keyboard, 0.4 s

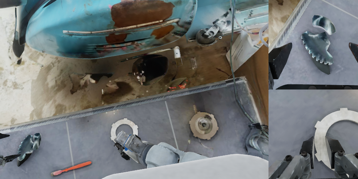R -62 1180 177, -49 82 31, 54 0 84, 19. L -429 1095 152, 60 75 28, 60 -18 -78, 89. Camera 1191, 0 95 31, 100 0 0

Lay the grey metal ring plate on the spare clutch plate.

R> d1 r9 x19
